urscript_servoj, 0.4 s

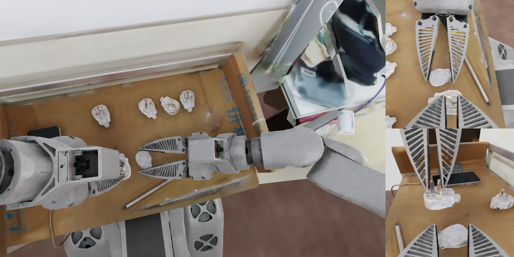R joints -14 -59 -109 -87 57 15 39, 494 -33 47, 12 86 -50, 99 -14 -1, 44. L joints 2 46 89 -109 -34 51 -55, 477 25 104, -2 -36 -93, -100 7 0, 16. Camera 444 -53 588, 20 -19 -96, -18 -97 15
servoj([-0.2528, -1.0348, -1.9075, -1.5224, 0.9876, 0.2564, 0.6762]) # right
rq_move(161) # right
servoj([0.0331, 0.8081, 1.5586, -1.8994, -0.5847, 0.8953, -0.9601]) # left
rq_move(221) # left

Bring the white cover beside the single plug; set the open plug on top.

servoj([-0.2524, -1.0692, -1.9130, -1.6076, 1.0019, 0.2076, 0.5582]) # right
rq_move(169) # right
servoj([0.0414, 0.7575, 1.5378, -1.8146, -0.6047, 0.9380, -0.9380]) # left
rq_move(229) # left
